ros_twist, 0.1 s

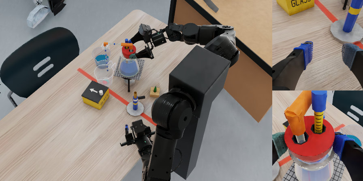R 376 -123 229, 56 75 -36, 80 -60 0, 62. L 194 85 60, 83 -46 -33, -48 -88 0, 41. Camera -186 544 1206, 35 -44 -83, -78 -63 1

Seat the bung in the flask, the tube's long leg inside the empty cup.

right_twist: {linear: {x: 0.002, y: -0.002, z: -0.016}, angular: {x: 0.04, y: -0.01, z: 0.00}}
right_gripper: {position: 0.021}
left_twist: {linear: {x: 0.000, y: 0.000, z: 0.000}, angular: {x: 0.00, y: 0.00, z: 0.00}}
left_gripper: {position: 0.042}
